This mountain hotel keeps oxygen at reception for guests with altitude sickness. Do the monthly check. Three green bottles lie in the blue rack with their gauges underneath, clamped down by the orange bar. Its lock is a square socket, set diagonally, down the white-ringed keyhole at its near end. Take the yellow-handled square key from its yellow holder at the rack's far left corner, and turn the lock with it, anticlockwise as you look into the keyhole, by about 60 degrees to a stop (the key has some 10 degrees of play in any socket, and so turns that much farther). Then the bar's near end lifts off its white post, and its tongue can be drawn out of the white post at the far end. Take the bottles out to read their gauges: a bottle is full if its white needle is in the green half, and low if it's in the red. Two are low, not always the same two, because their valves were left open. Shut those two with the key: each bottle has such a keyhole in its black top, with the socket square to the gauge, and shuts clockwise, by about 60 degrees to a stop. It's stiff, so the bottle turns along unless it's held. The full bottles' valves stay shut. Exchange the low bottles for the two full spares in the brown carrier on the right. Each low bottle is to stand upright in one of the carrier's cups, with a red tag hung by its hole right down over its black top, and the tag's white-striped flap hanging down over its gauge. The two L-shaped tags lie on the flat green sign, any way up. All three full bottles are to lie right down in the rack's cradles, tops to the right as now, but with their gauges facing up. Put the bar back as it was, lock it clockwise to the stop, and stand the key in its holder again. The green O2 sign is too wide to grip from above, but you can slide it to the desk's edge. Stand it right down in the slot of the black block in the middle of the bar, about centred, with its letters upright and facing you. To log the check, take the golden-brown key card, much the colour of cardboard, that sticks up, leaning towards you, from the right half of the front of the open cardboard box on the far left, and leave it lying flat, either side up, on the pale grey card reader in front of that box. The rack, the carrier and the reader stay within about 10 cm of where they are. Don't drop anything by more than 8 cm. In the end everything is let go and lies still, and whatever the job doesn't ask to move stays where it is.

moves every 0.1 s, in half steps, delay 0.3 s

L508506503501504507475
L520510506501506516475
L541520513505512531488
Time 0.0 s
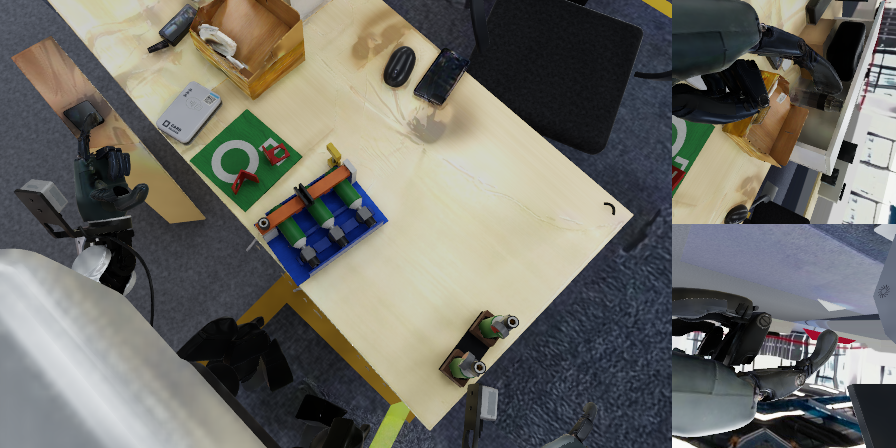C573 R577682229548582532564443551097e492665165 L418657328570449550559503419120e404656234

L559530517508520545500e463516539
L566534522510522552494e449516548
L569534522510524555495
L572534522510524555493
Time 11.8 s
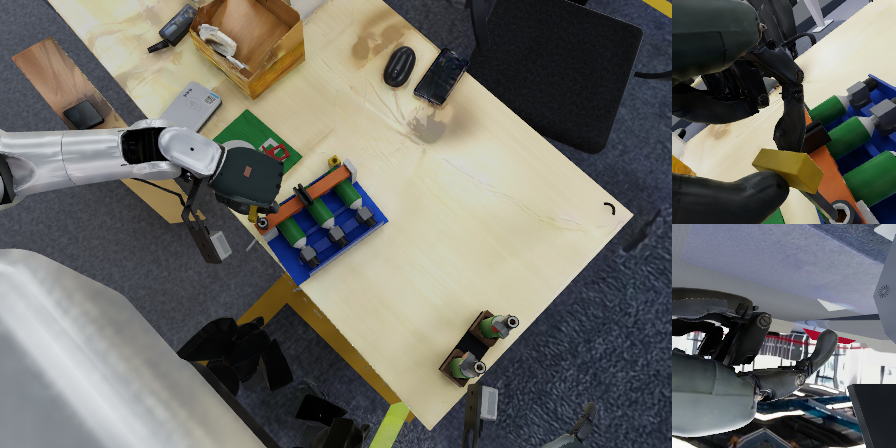C573 R577682229548582532564443551097e492665165 L464692316502600500401502515009e378643314

L506502500500496503496
L511504500501494504496
L511508500
L506514500
L503518500
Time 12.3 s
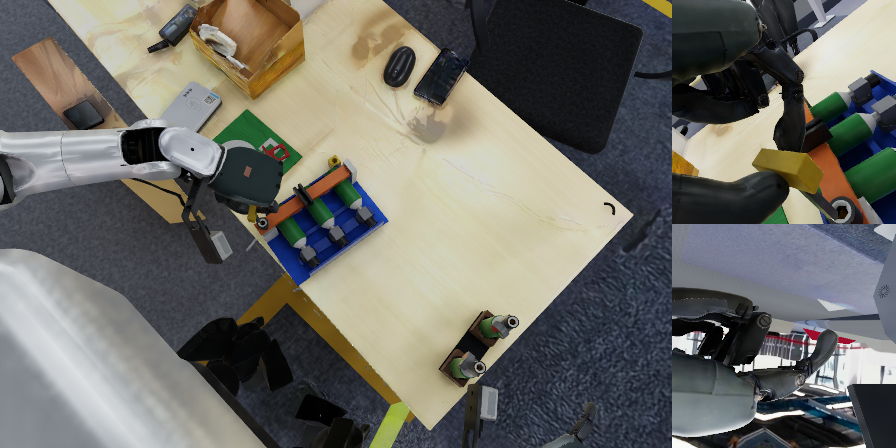C573 R577682229548582532564443551097e492665165 L465692316500600500401500513009e379643313

L503518497
L500518497
L500518497
L500512497
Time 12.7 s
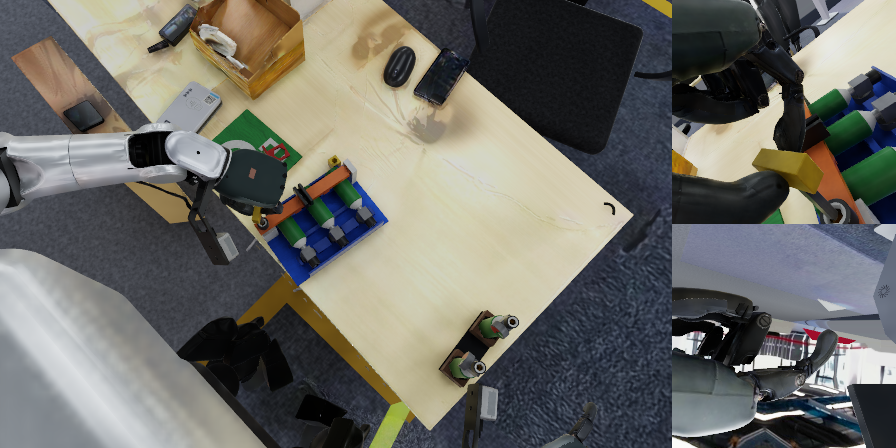C573 R577682229548582532564443551097e492665165 L465696317500600501401500512009e380645313

L499506499
hold
hold
L499502499501490501496
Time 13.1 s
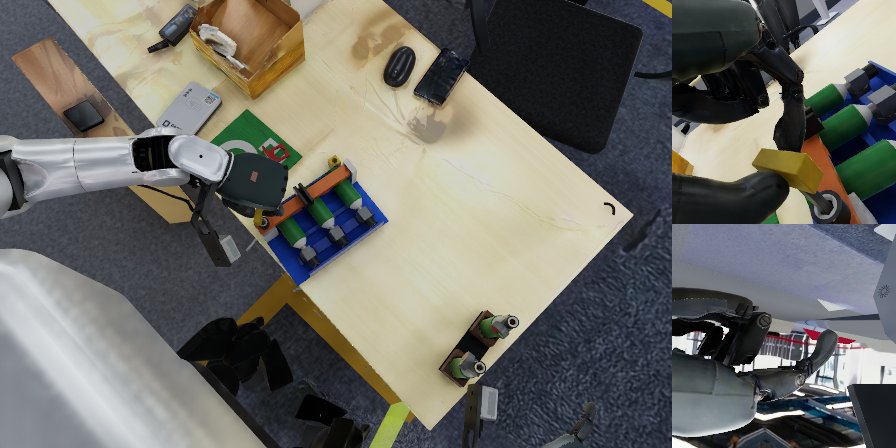C573 R577682229548582532564443551097e492665165 L466697317501600500401500512009e381645312

L500502500501482501496
L501500499499468501496
L501498499499454499496
L500498497499450499496
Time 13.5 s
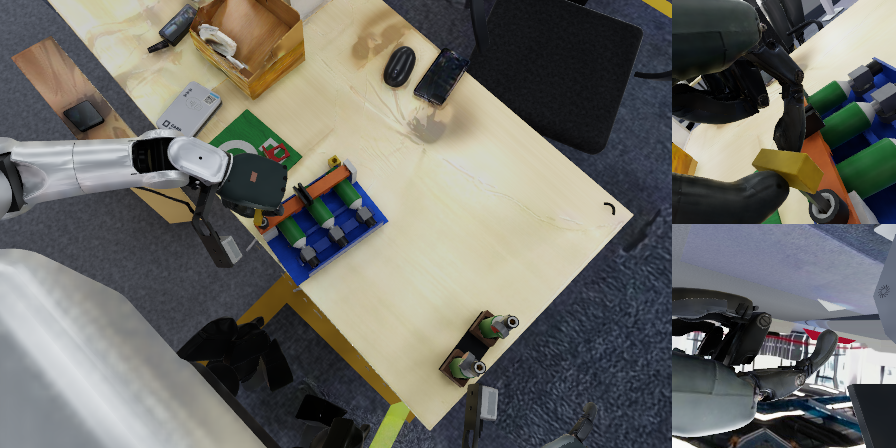C573 R577682229548582532564443551097e492665165 L465698317499600501400499502009e380647309

L499500496499448499496
L500500497500448500496
L500500497499448499496
L500498497499448499496
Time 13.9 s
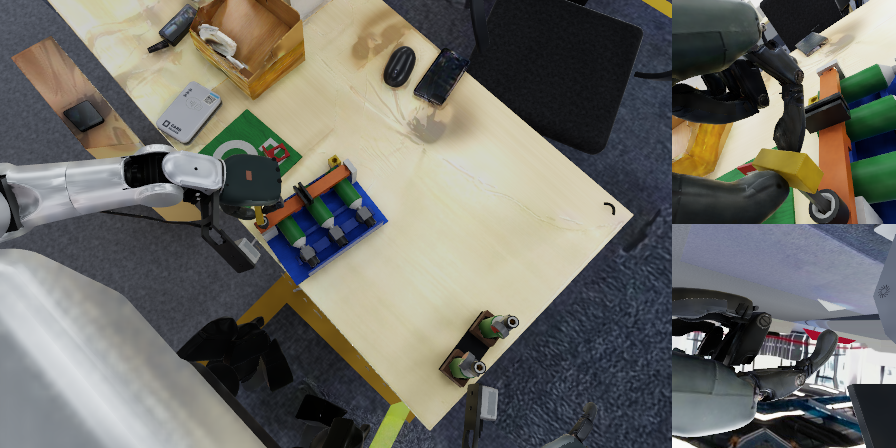C573 R577682229548582532564443551097e492665165 L465698317499600501405500470009e379652301

L499498496499448499496
L501500496499450499496
L501500496499450499496e550534397
L503498497499448499496e562530389
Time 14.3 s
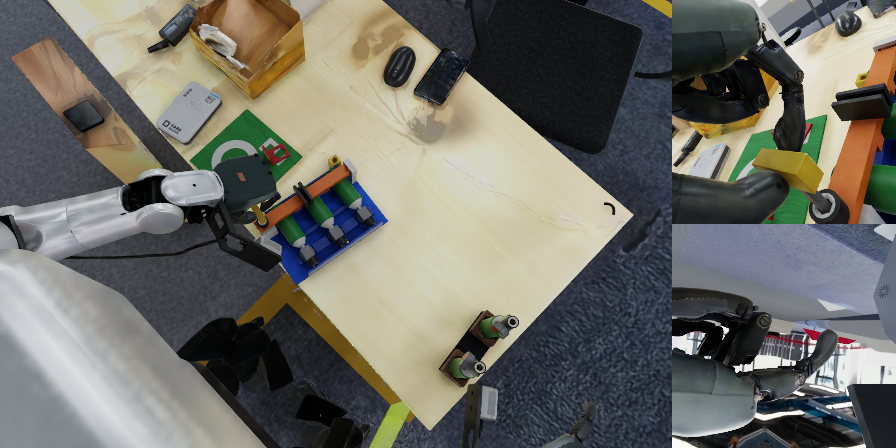C573 R577682229548582532564443551097e492665165 L465698317499600501423500436009e382659286

L501498496497446497496
L501498496497462497496
L501500496499476499496
L500500500500496500496e527502462
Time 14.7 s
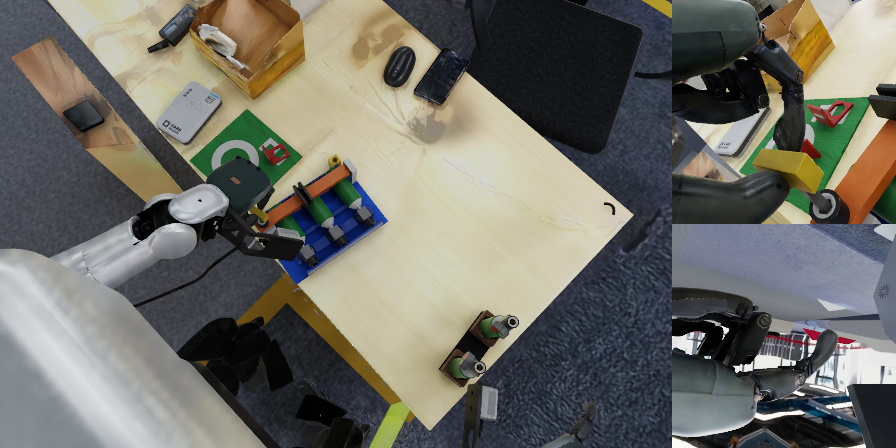C573 R577682229548582532564443551097e492665165 L465698317499600501452500412009e391664269

L500500500500510500496e513500479
L499500501499516499496
L499498501500518500496
L499498501500510500538e497500503
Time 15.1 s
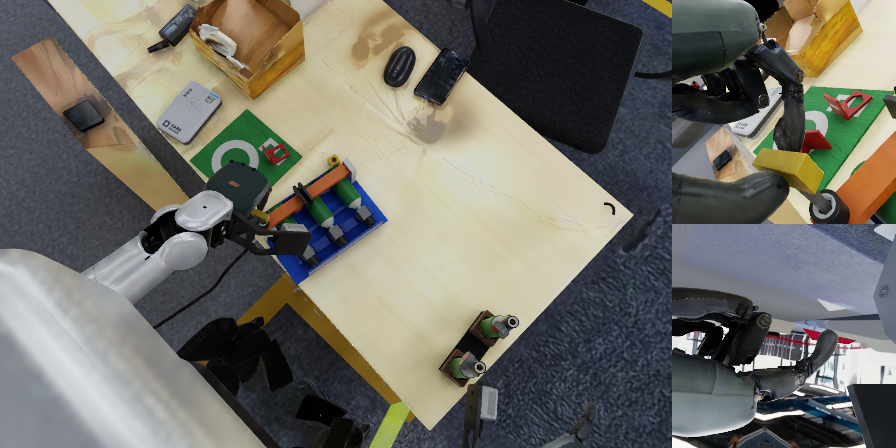C573 R577682229548582532564443551097e492665165 L465698317499600500456500410009e396665262

L501498501500504500538e506500494
L501498499499500499523
L500498500500500500507
hold
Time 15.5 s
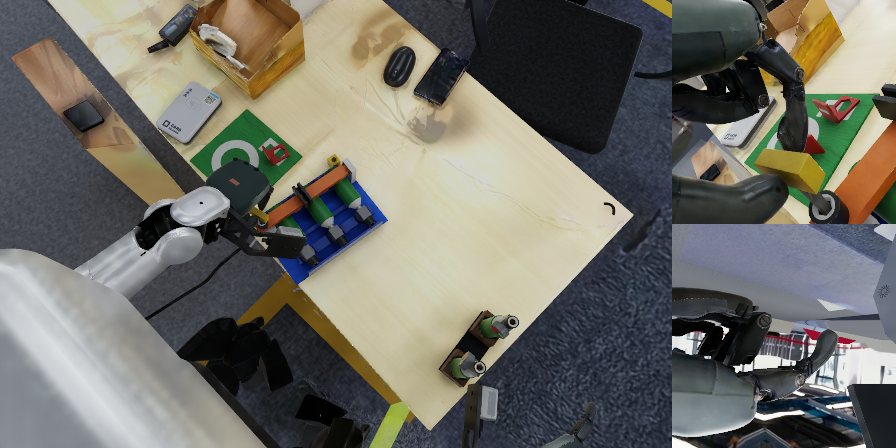C573 R577682229548582532564443551097e492665165 L465698317499600500449499414032e395665263

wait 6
L501484501
L501466501
L521440524497512497500
L541422544496526496500
